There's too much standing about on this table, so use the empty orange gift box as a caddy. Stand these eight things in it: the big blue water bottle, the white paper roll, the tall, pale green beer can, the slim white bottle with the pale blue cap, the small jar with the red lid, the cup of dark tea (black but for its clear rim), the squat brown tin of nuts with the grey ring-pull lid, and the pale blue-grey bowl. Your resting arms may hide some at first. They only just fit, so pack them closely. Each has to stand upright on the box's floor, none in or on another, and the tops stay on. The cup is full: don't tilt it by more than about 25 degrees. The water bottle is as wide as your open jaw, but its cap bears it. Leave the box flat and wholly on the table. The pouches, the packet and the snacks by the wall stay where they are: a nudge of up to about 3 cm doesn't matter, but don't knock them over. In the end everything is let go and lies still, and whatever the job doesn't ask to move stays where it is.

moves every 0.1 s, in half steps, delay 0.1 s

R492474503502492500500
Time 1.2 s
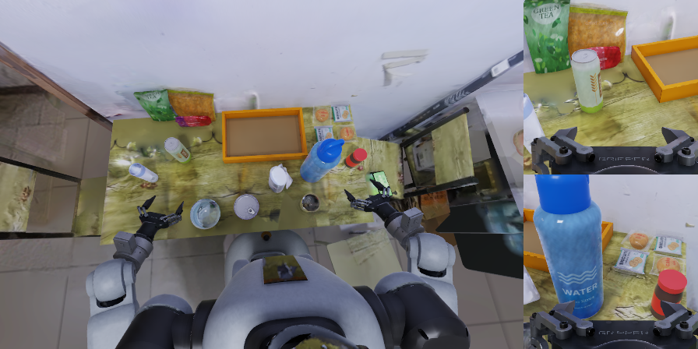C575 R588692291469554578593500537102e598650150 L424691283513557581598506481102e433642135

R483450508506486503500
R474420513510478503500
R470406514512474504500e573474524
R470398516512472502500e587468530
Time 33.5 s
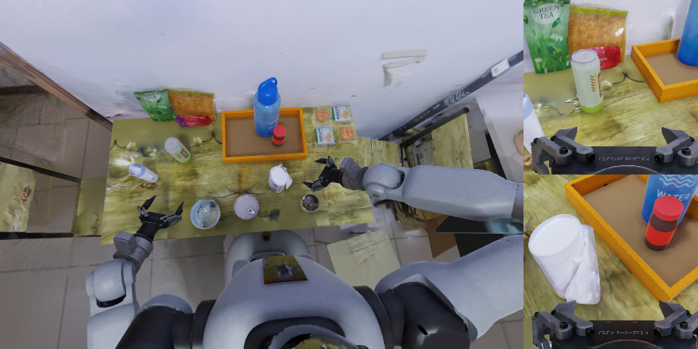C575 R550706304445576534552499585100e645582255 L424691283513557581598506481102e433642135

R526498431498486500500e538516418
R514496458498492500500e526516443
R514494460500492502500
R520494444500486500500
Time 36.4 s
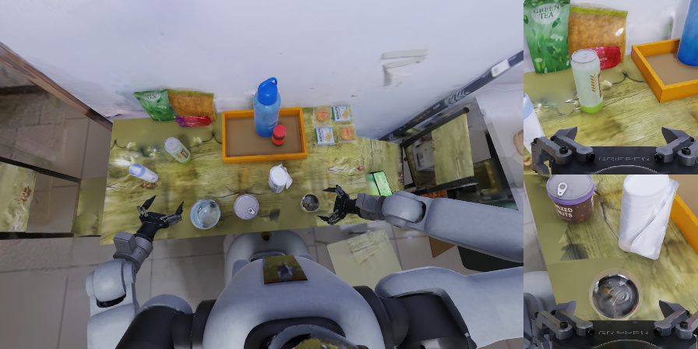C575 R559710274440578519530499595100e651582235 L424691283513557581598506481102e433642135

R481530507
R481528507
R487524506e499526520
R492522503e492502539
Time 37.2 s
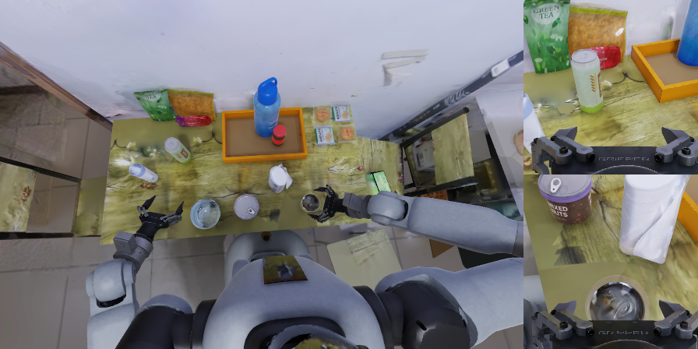C575 R553718276440578519530500595100e653595240 L424691283513557581598506481102e433642135

R495512503
R498512502
R500508500500500500473
R502504500500500500473
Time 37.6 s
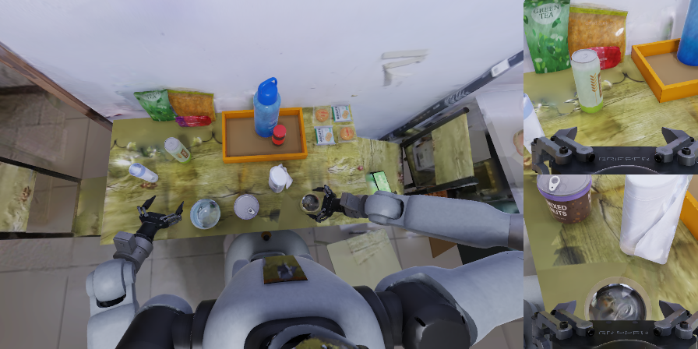C575 R552719276440578519530500595097e651594244 L424691283513557581598506481102e433642135

R504502503500500500480
R504502503500500500494
R504502503
R504502503
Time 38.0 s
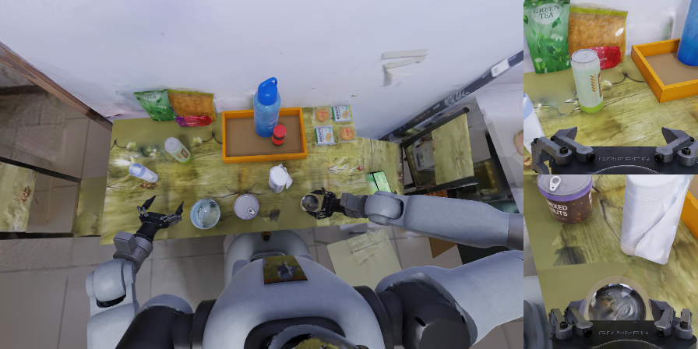C575 R552720276440577519530500595077e651594245 L424691283513557581598506481102e433642135

R504502503
R502502502500500500507
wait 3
R502490502
R501480506
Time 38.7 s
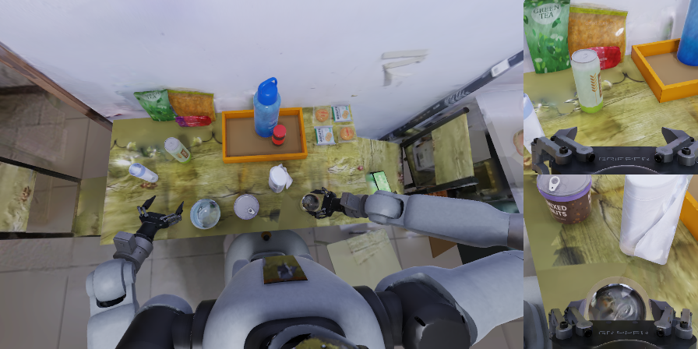C575 R553720277440577519530500595077e651594244 L424691283513557581598506481102e433642135

R497470520
R490464527502496502500
R489464547502494502500
R491464567502494502500
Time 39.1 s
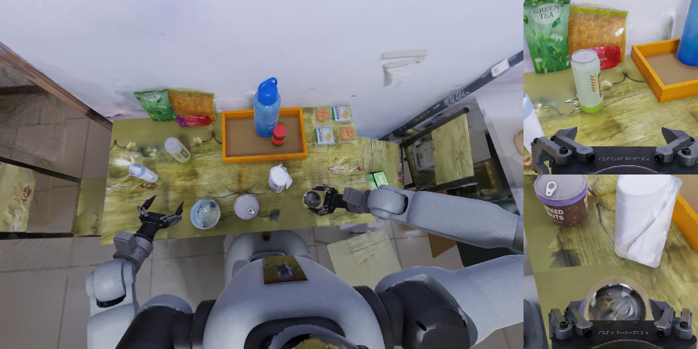C575 R553715280440578518529500596077e652593242 L424691283513557581598506481102e433642135

R494472558
R490476557502494500500
R486474559500492500500
R490478555504494501500e485488532
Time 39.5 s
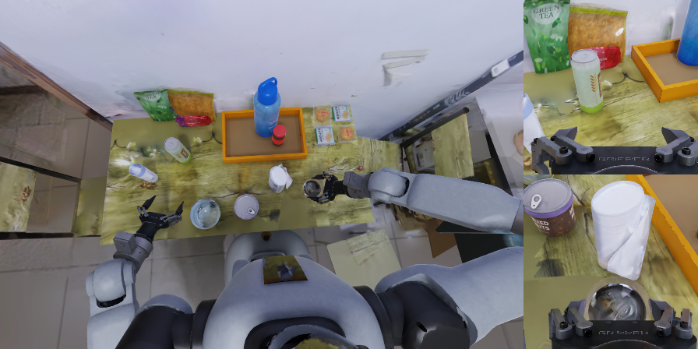C575 R552711292439578516526501597077e649589249 L424691283513557581598506481102e433642135

R489480553502494500500e484492530
R484480558500494502500
R486482555
R487484553502494500500
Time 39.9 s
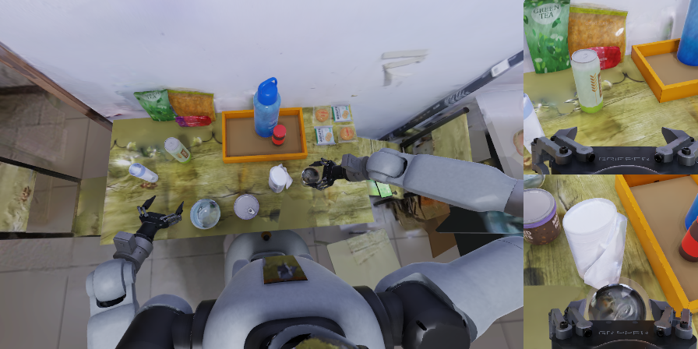C575 R551707303439578514522500597077e645587257 L424691283513557581598506481102e433642135

R480482556498492500500
R482480554502494500500
R482484554502494502500
R476484555500494502500
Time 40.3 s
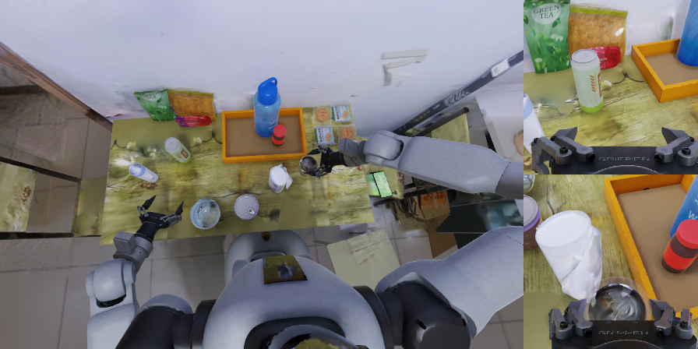C575 R549705313439578512519500598077e640584264 L424691283513557581598506481102e433642135

R480484554
R477486551502494500500
R474490555500492502500
R476488553502494502500
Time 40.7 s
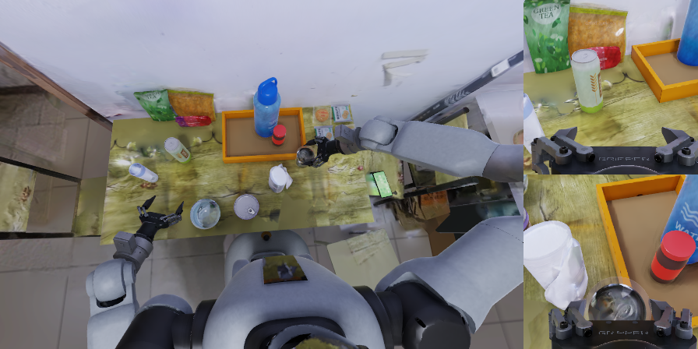C575 R546703324438578509515500599077e634583271 L424691283513557581598506481102e433642135

R481496550500496500500
R478500545500494500500
R475496549e472516530
R484496528e488514514
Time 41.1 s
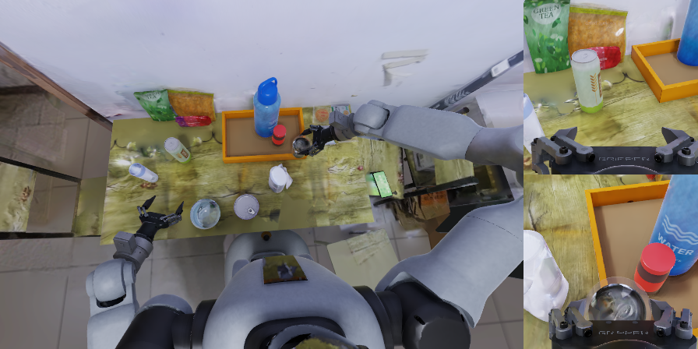C575 R543702334438578508512499599077e627584279 L424691283513557581598506481102e433642135

R489500521
R487502520498496502500
R485502522
R487500520
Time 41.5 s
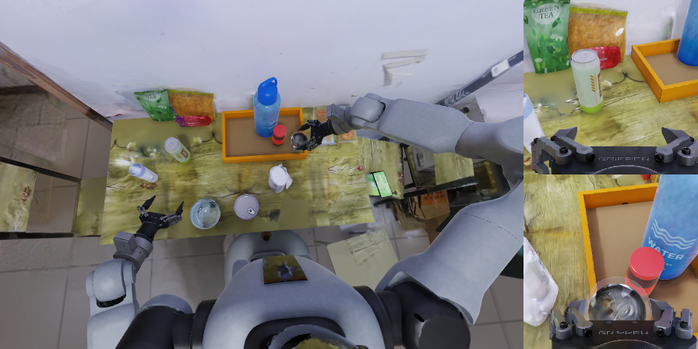C575 R541703339438578507510500599077e625586282 L424691283513557581598506481102e433642135

R490498511
R488498511
R488498511
R488498511502496502500
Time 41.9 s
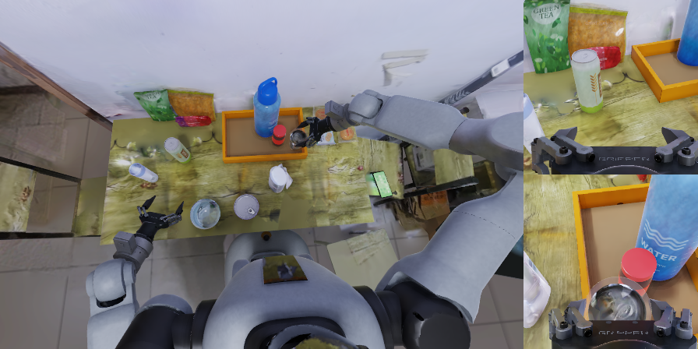C575 R541704342438578506510500599077e623587284 L424691283513557581598506481102e433642135

R488498511
R489500509
R490498503
R490496499
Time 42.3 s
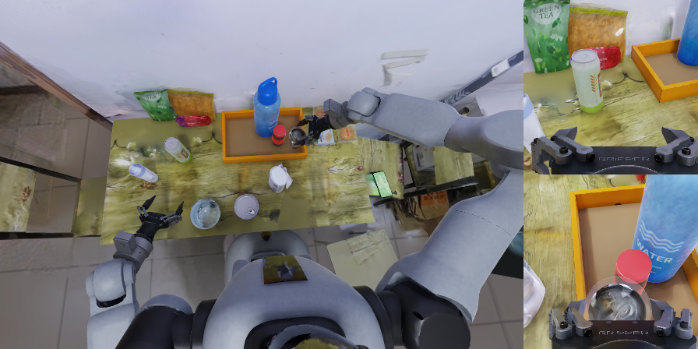C575 R540705344438578506509499600077e621588285 L424691283513557581598506481102e433642135

R492494497
R492494497
R492494497
R492496499
R494496499
R496498497
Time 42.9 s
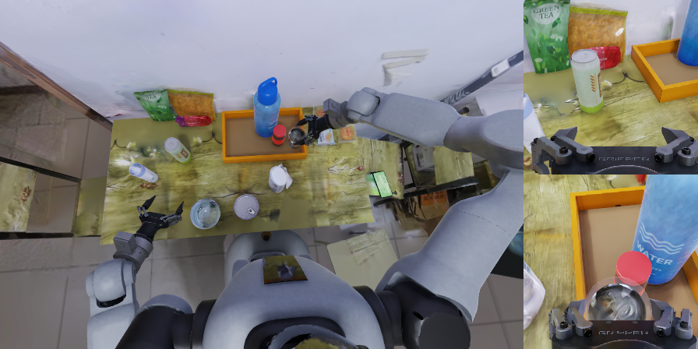C575 R539704344437578506509499600077e621588285 L424691283513557581598506481102e433642135

hold
hold
hold
hold
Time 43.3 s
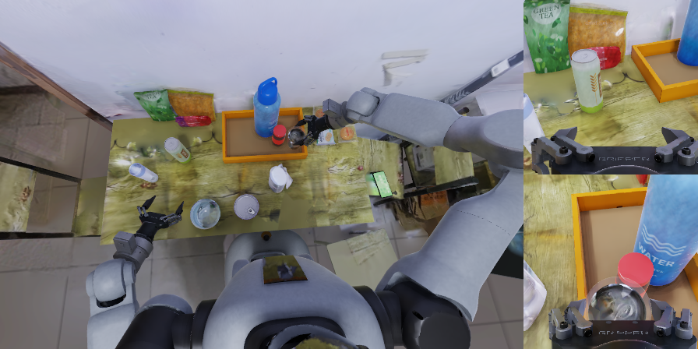C575 R539704344437577506509500600077e621588285 L424691283513557581598506481102e433642135

R500508502
R500516502
R500536500
R500546500
R502546498
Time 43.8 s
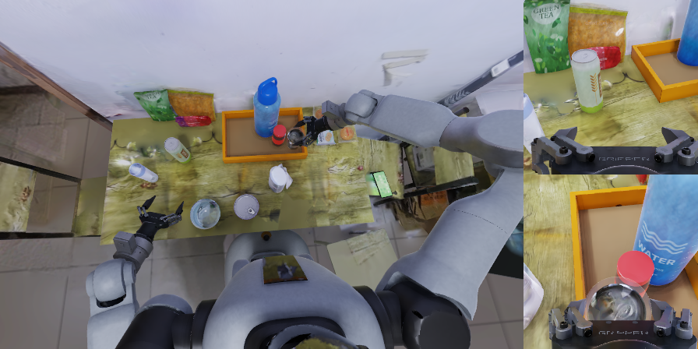C575 R538708344437577506509499600077e620590286 L424691283513557581598506481102e433642135

R504528501
R504524501
R504524501
R504526499
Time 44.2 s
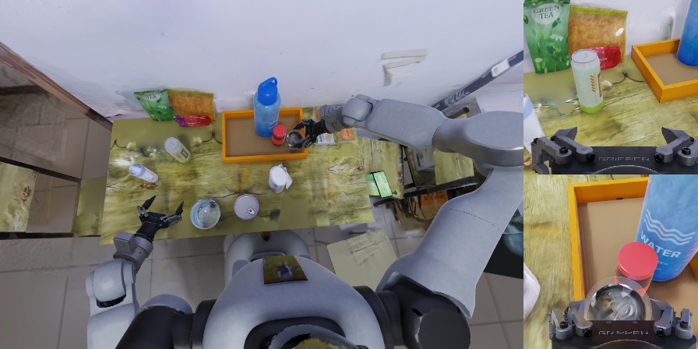C575 R538713344437577506509499600077e619593288 L424691283513557581598506481102e433642135

R504522501
R504520501
R502520500
R502518500
